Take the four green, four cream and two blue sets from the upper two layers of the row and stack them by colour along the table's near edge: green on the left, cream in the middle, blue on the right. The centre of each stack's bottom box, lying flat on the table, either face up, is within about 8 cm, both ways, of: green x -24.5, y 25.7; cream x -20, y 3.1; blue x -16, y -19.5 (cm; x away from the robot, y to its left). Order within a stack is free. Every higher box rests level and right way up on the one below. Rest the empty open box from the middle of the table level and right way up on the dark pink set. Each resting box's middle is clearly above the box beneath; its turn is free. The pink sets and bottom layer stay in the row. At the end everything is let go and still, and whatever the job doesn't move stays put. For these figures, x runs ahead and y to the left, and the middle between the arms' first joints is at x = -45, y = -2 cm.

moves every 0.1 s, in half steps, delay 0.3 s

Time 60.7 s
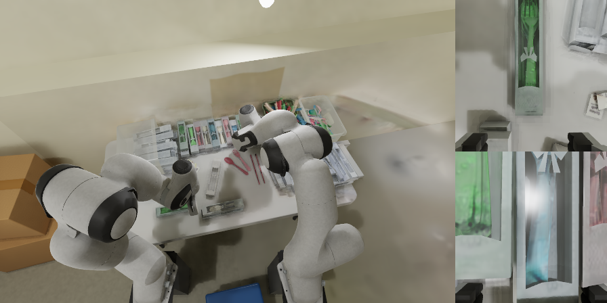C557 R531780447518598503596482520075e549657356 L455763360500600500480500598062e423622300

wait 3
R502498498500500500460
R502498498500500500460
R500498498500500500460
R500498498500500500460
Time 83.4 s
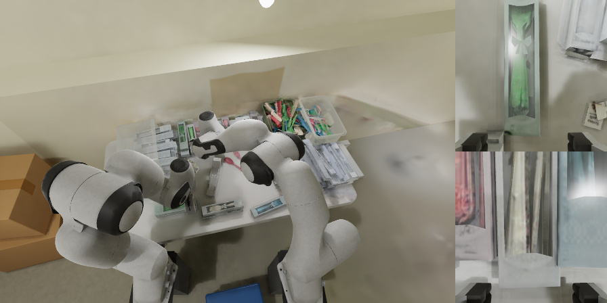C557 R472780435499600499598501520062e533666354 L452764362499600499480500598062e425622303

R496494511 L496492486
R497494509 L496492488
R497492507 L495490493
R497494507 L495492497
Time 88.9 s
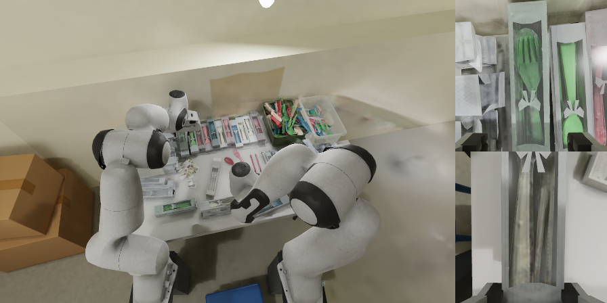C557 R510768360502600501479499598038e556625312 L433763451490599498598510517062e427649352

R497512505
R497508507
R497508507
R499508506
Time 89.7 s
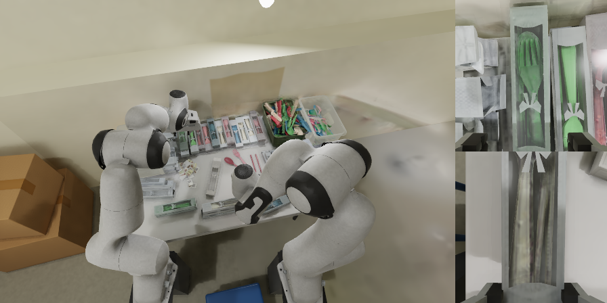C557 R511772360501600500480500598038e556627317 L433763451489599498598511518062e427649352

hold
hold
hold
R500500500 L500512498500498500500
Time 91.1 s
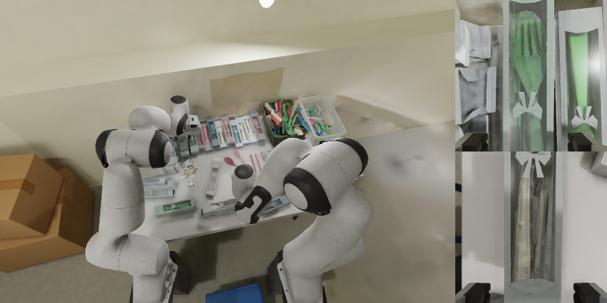C557 R511773360500600500480500598063e555627319 L433772450490599498597510520062e427652355

R506402499 L500512512
R514394500 L500512512
R518398499505496495500 L500512512
R521428495503498495500 L500512512
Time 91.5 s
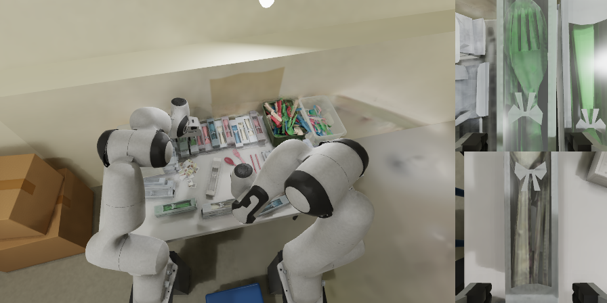C557 R509769360498600498482501598061e556626314 L433774450490599498597510520062e427654355

R521458489 L500510512
R518482483 L499508508
R517496481 L499504504
R515498481
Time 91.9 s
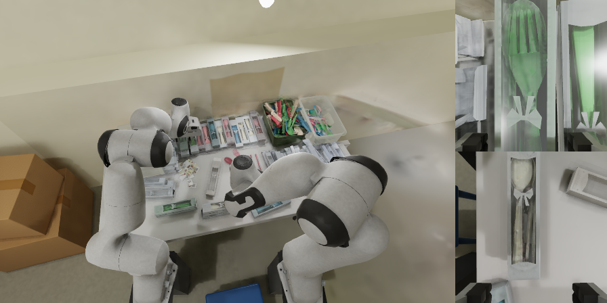C557 R509758362499600501481499598061e558623301 L433774450490599498597510520062e427654356

R514496486 L498496498
R509492493 L498498498
R508490497
R504492501
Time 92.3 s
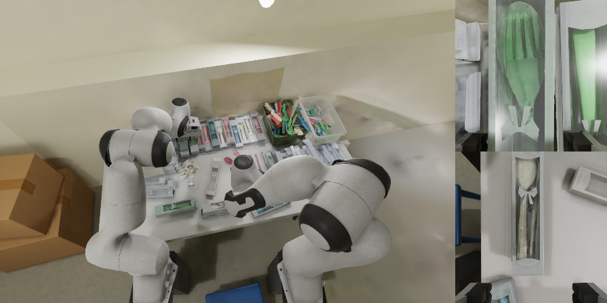C557 R510758361499600499481501598061e559622299 L434775452490599498597510520062e427656357

R505496503 L501498496
R503500504 L501498496
R501502504 L501498496
R498504502 L501498496
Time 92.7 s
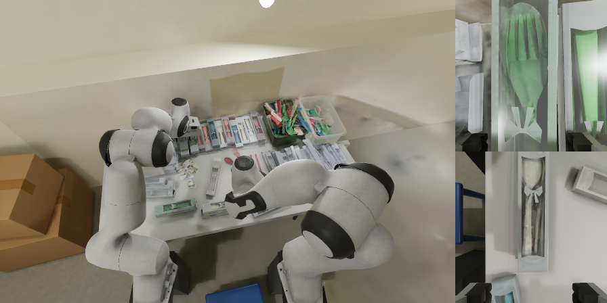C557 R511757360500600500480500598061e559622296 L433775452490599498597511520062e427656357

R498504500 L501498496
R496504501
R496504501
R496504501
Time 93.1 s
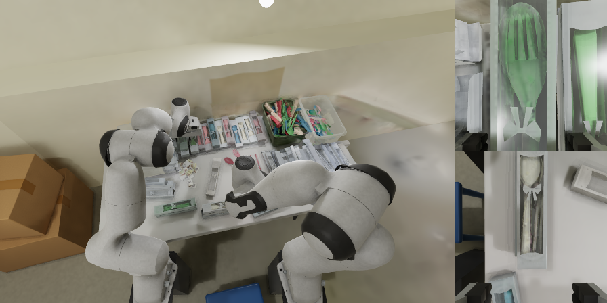C557 R512756360500600500481500598061e560622295 L433775452489599498597511520062e428656357

R496504501
R496504501
R496504501
R498504500
R498504500
R496502501
R496502503
R496500503
R497500505
R497498505
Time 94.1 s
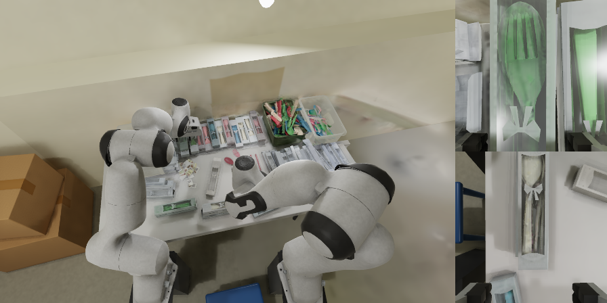C557 R512757360500600500480500598061e559622296 L433775452489599498597511520062e428656357

R497498505
hold
hold
hold
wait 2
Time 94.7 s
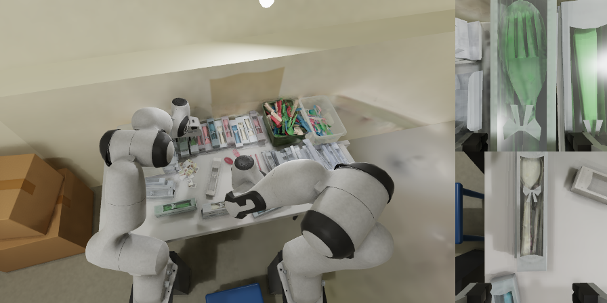C557 R511757360500600500480500598061e559622296 L433775451489599498597511520062e428655357

hold
L501498504500500500460
L501498504500500500460
L500498502500500500460
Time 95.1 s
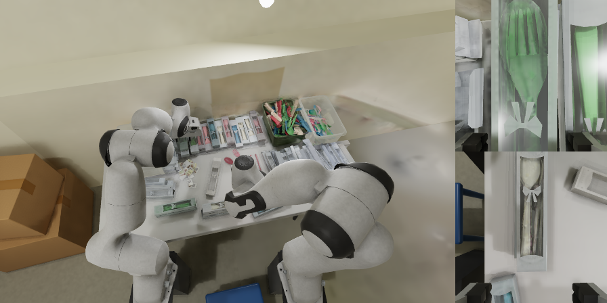C557 R511757360500600500480500598061e559622296 L433775451489599498597511520062e428655357

L500500502500500500462
L500500502500500500463
L500500502500500500463
L503480504
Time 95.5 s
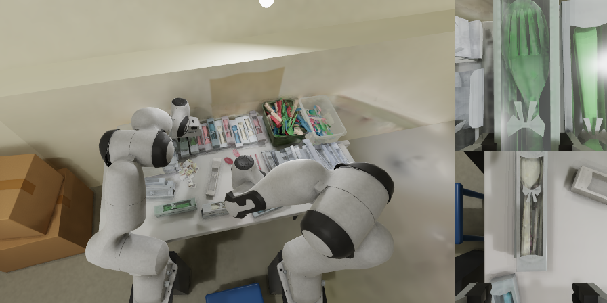C557 R511757360500600500480500598061e559622296 L433775451489599498597511520038e428655356

L505460503
R503500518500506500508 L508418499
R506500536500512500508 L513386492500496500490
R509502571500526500505 L530398443502482498490
R512504601500538498500 L546424392502468498490
R510506632500550498500 L557464345502458498490
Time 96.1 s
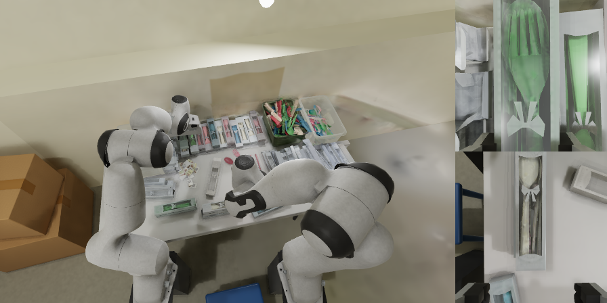C557 R511756361500600500482500598066e559622297 L434769451489599497597511520038e428652354

R509510652498558498500 L561490319500454498490
R501514664496564499500 L558500315501450496490
R493516667496568499500 L552500316503448495490
R481516667496570499500 L543498319506444497490
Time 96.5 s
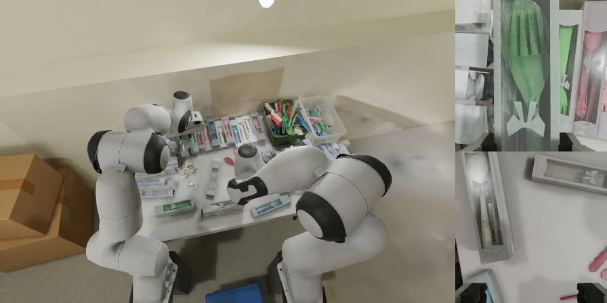C557 R514755378499600502505498600069e560624308 L442757435489599495592512538038e429640341

R471514666495570497500 L537494322508440497490
R454514663495572497500 L525494322508432497490
R440512663497574496500 L515494324508426497490
R414512651499576496500 L495494337508420497490
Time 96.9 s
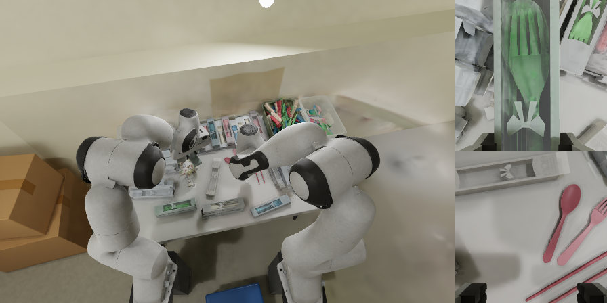C557 R515757400498600501536500593069e560629324 L450759412491599492579512560038e430632329

R394514642499576494500 L481494351508418497490
R370514627499574494500 L464494370508416497490
R356514615499572494500 L456496383508416497490
R356514603501568494500 L452496400508420497490
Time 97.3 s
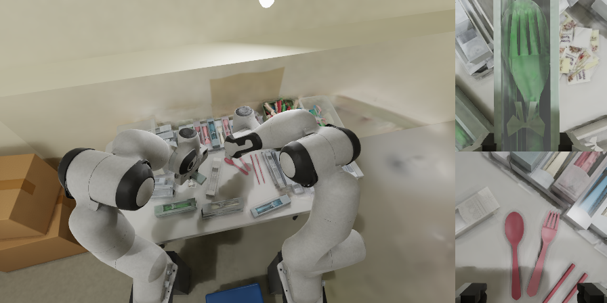C557 R508759426497600499573502568069e556640342 L452760383494599489545512589038e427625313

R363512594501564494500 L450496411508424499490
R389522578501550496500 L455508430510436498490
R409530565502540498500 L461522445510446498490
R438532544502526498500 L475542469508466499490
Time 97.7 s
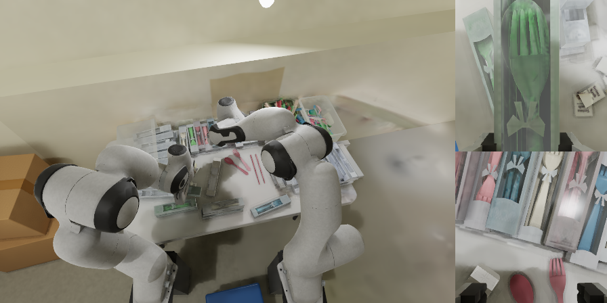C557 R492762440499600499591502541069e547652352 L447761367498599488509513599038e422622302

R460528526500516500500 L486558486506480499490
R472508512500510500500 L494560503506490501490
R477488506500506500500 L500562510
R476474502 L504550514
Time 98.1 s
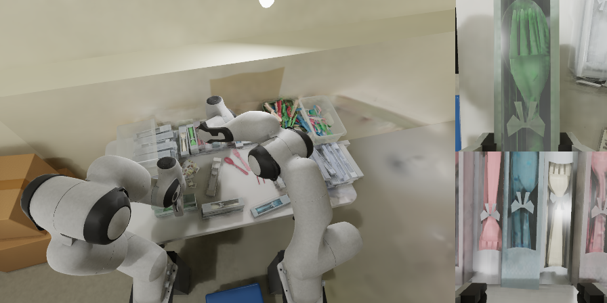C557 R481770448500600499597500523069e539665357 L441764357502599490483510598038e420621298

R476468500 L506538515
R475470498 L509524519
R475472496 L509514521
R479476495 L510510523502506500490
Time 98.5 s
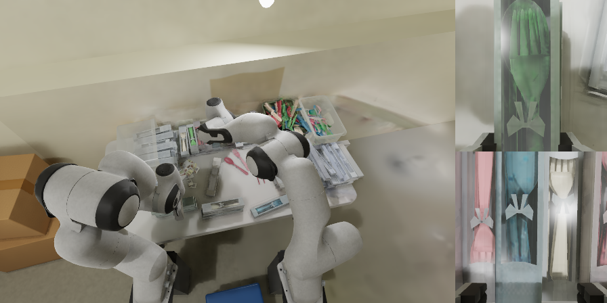C557 R481773450500600499598500522069e538669359 L440770355502600491477509597038e423622304

R485482494 L509510521502506500490
R495488495 L507512517
R504494497 L504512512
R508496499 L501510506
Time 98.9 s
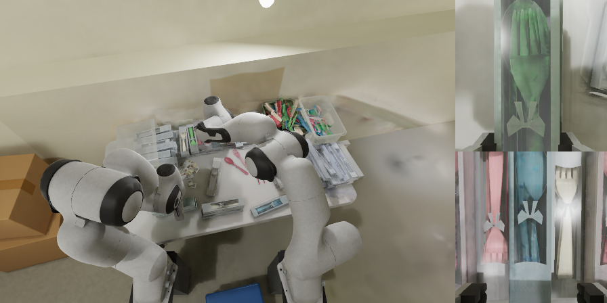C557 R477770450500600499598500521069e537669359 L440771356502600492478509597038e424623307

R508498499 L498506502
R506500497
R501500496 L496496501
R501500494 L496494501
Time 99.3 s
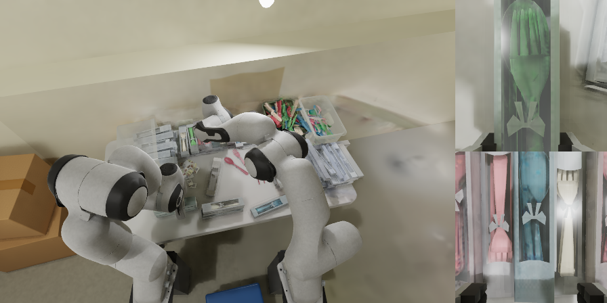C557 R478769450500600500598500520069e537669358 L441773357501600491480509598038e426624310

R501500494 L496494501
R501500494 L496494501
R501500496 L498494498
L498494498
L500494498
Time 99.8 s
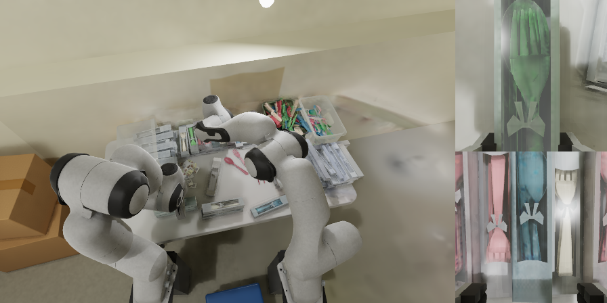C557 R478769450501600499598499520069e537669358 L441774358501600491480509598038e426624311

L500494498
L500494498
L500494498
L500494498
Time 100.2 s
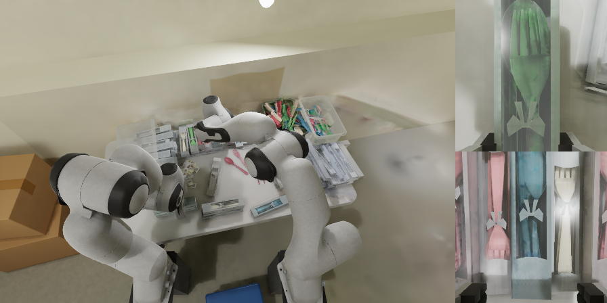C557 R478769449501600499598499520069e537668358 L441774358501600491480509597038e426624311

L500494498
L499496496
L499498494
L499498494
L499500494
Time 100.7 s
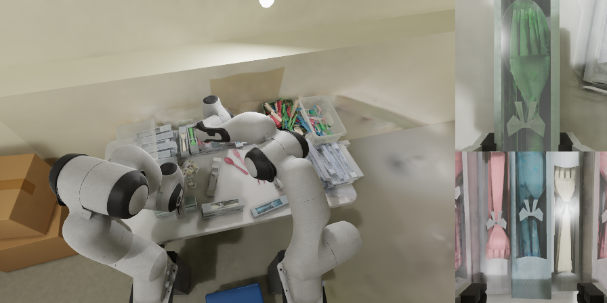C557 R478769449501600499598499520069e537668358 L441773358501600492480508598038e426624311

hold
hold
R499514506 L500504500
R496526511 L500508500
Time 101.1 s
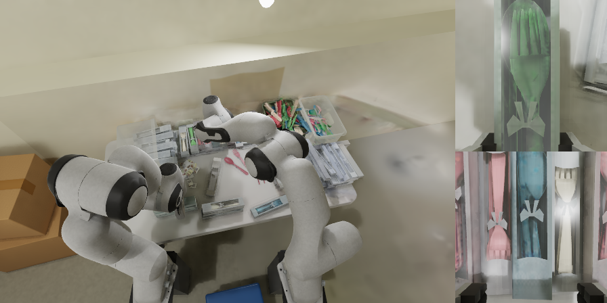C557 R478769449501600499598500520069e537668358 L441773358501600492480508598038e426624310

R496542511 L500508500
R496556511 L500510500
R494560511 L500510502500500500525
R494558513 L500510502500500500525
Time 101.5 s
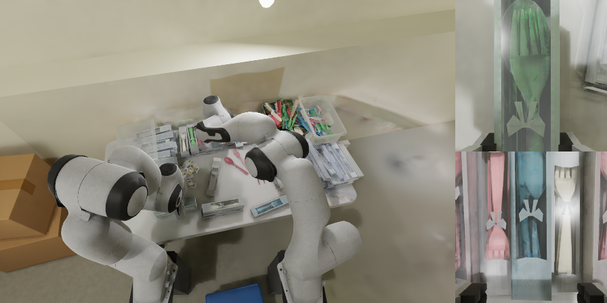C557 R478770449500600499598500520069e537669358 L441773357501600492480508598038e425624310

R494540515 L500510502500500500524
R493524517 L500510502500500500505
R493510519 L500490502
R493504519 L501470504
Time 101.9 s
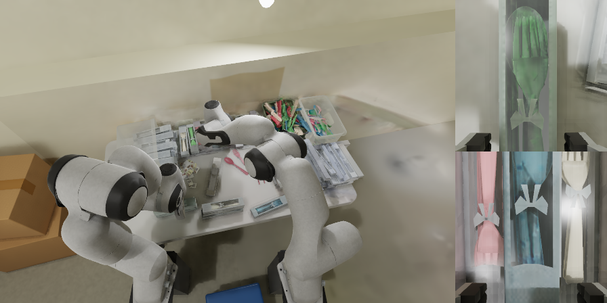C557 R478777448500600498598500520069e537672359 L441773357502600492480508598059e426624310

R493504517 L501438504
R495506517 L498408502
R494508515 L499400504
R496508511 L498402502
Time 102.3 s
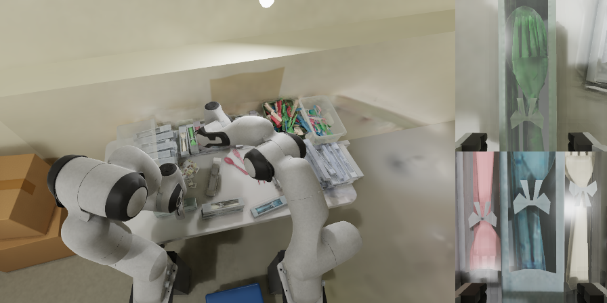C557 R478779449500600499598501520069e536673360 L441772357502600491481509598062e424623306

R499506506 L498430498
L497460492
L495484491
R502494498 L495496491499496506500
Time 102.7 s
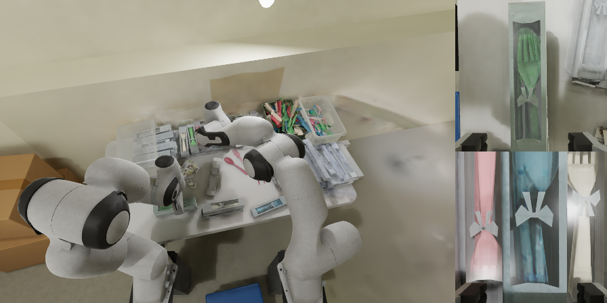C557 R478780450499600499598501520069e536675361 L441761359503600491481510598062e419621294

R501494496 L495498493499496506500
R501496496 L495496497499496506500
R504498497 L498496498
R504498497 L498496500
